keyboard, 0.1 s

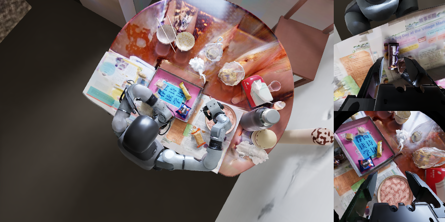R 225 1127 165, -22 78 58, 86 -12 49, 63. L -50 1269 77, -26 94 -24, -68 0 73, 46. Camera 1320, 0 99 12, 100 0 0

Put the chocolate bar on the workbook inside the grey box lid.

L> a2 f6 s2 x1
